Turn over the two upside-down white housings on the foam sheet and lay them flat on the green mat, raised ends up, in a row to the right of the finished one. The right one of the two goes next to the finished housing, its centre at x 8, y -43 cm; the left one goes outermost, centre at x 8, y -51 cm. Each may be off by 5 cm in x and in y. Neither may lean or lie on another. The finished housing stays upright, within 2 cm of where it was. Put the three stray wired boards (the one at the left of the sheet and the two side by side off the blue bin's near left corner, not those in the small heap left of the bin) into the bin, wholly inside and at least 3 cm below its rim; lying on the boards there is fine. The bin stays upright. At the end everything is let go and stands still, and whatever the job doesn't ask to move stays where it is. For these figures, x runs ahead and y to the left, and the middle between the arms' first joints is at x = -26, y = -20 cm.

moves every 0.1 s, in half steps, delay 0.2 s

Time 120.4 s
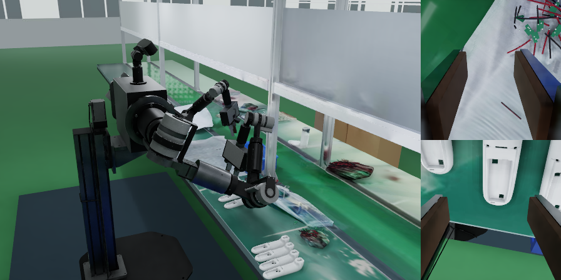C520 R520693637475597499551512415045e542682582 L531686778519597513467519408026e462670800

L456546543484436502500
L465554531484438502500
L474560522484440502500
L485548511488458502500
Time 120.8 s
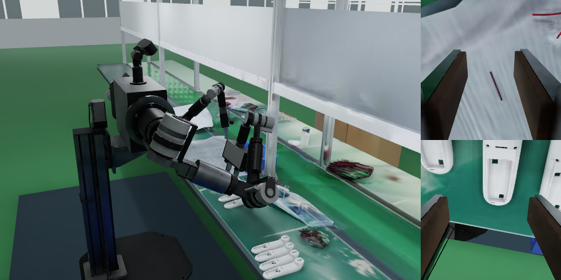C520 R520693637475597499551512415045e542682582 L522695787513599508515506401026e456679799

L494532504493474501500
L497516501497488501500
L498504499e497502507
hold
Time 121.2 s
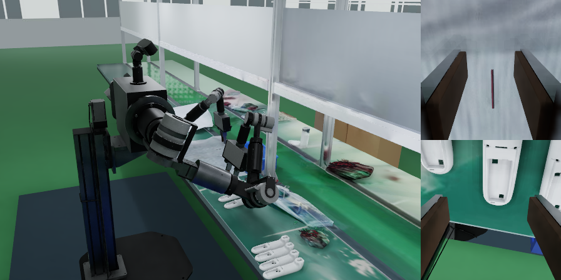C520 R520693637475597499551512415045e542682582 L520702789511599505536501407026e452685796

hold
hold
hold
L498522499496500509500
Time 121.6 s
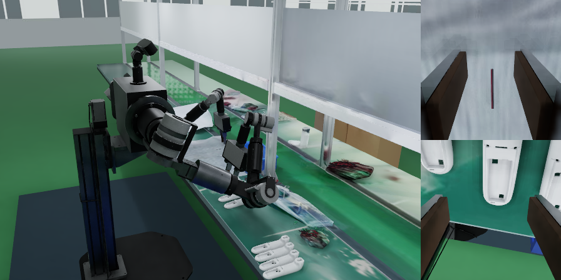C520 R520693637475597499551512415045e542682582 L520703789511599505536501407026e452685797

L496542498490498520500
L496538498491498516500
L498528499497500507500
L500522500
L500518500
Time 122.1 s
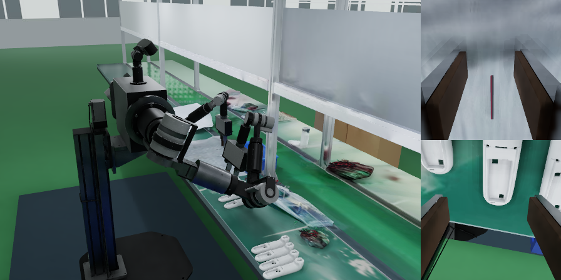C520 R520693637475597499551512415045e542682582 L519710789500600500537500407026e452685796

L498510499
hold
hold
hold
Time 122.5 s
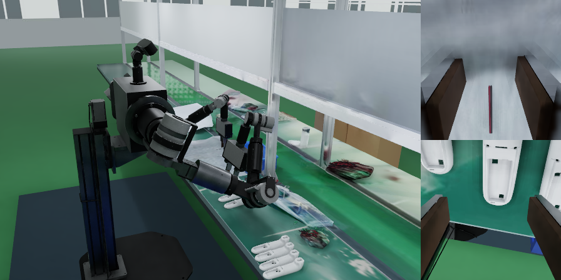C520 R520693637475597499551512415045e542682582 L519712788500600500537500407026e451686796

L500500500500500500486
L500500500500500500486
L500500500500500500494
hold
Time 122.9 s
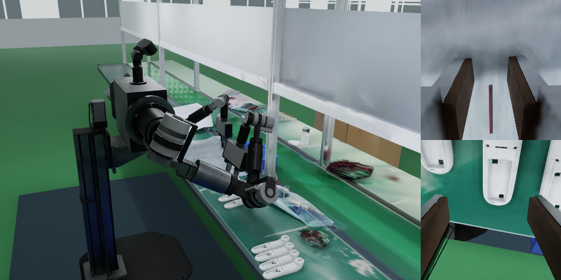C520 R520693637475597499551512415045e542682582 L519712788500600500537500407016e451685796

hold
hold
L500500500500500500506
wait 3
L503476499
L503452497
L517420479505504489500
L531396463510510480500
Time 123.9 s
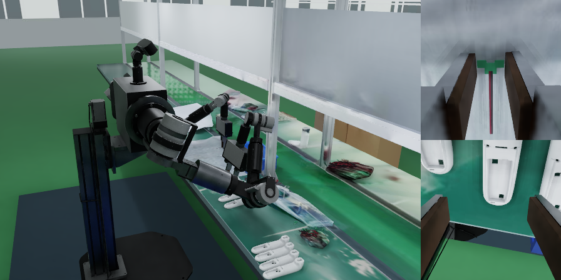C520 R520693637475597499551512415045e542682582 L519709788500600500537500407016e453684796

L545398443511512479500e547446491
L556406428511512479500e548440488
L565432416511512479500
L572452404512512477500
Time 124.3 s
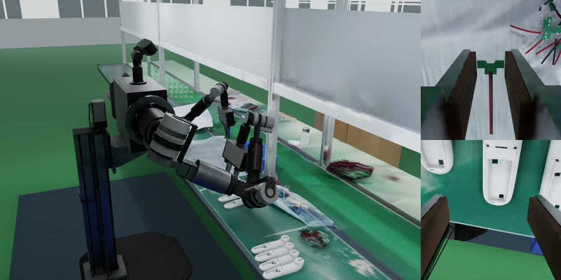C520 R520693637475597499551512415045e542682582 L528687777515599507530503405016e462674792

L572480400509508484500
L573500396504504491500e536446470
L572524400e534446475
L571540408503502497500
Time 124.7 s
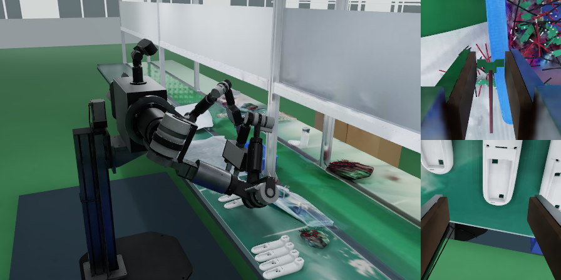C520 R520693637475597499551512415045e542682582 L542682758527596511525505403016e469666783

L556564422
L543584438
L521572465500502500500e498506488
L505550489e496510509
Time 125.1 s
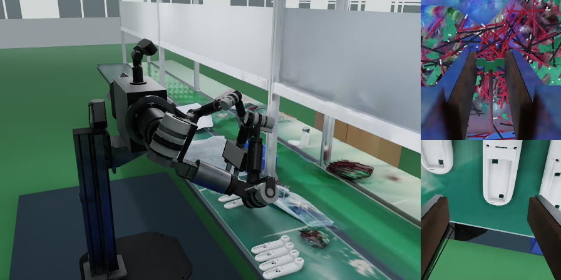C520 R520693637475597499551512415045e542682582 L556693739529595512524505403016e474660775

L502526501
L498506499
hold
hold
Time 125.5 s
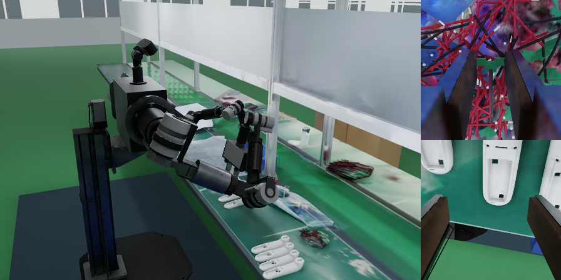C520 R520693637475597499551512415045e542682582 L558702736530595512523505403016e473662774

hold
L500500500501500498514
L500500500501500498510
hold
hold
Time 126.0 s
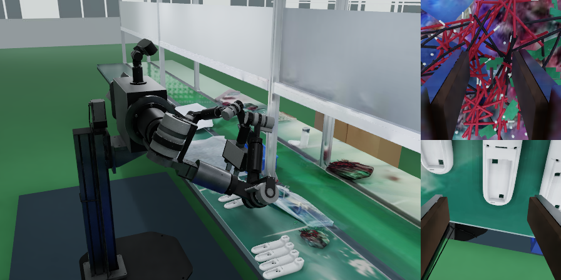C520 R520693637475597499551512415045e542682582 L558702736530595512523505403025e473662774

hold
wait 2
L500476500
L497452501
L475420507
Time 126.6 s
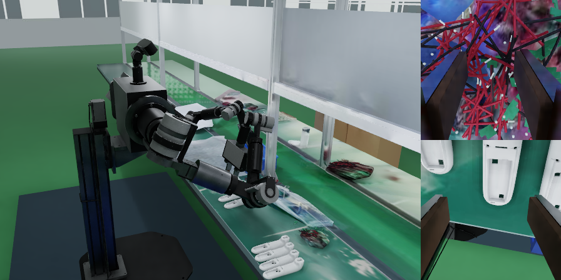C520 R520693637475597499551512415045e542682582 L558701736530595512523505403026e473661774

L455396514
L426422521e500490543
L402454529e485518552
L420482525
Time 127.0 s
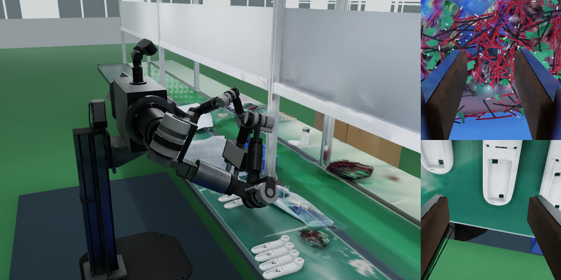C520 R520693637475597499551512415045e542682582 L550684738530595512523506403026e475658777

L452498512
L475500507
L495500502
hold
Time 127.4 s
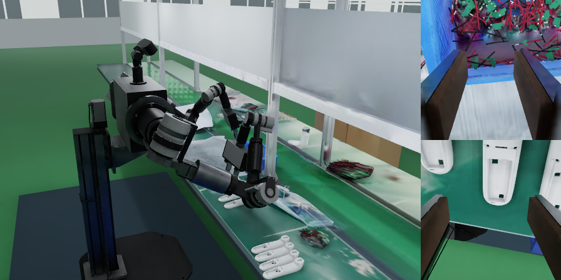C520 R520693637475597499551512415045e542682582 L535680743530594512523505403026e472662784

hold
hold
hold
hold
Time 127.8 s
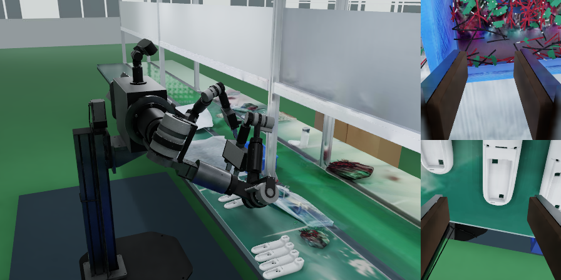C520 R520693637475597499551512415045e542682582 L535680743530594512523505403026e472662784

hold
hold
hold
hold
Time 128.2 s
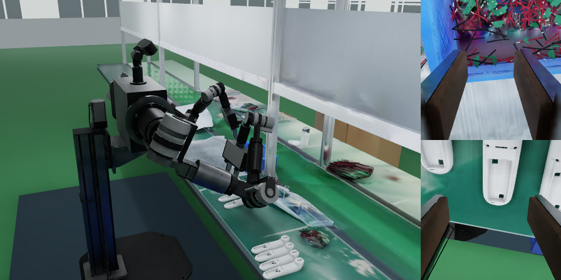C520 R520693637475597499551512415045e542682582 L535680743530594512523505403026e472662784

hold
hold
hold
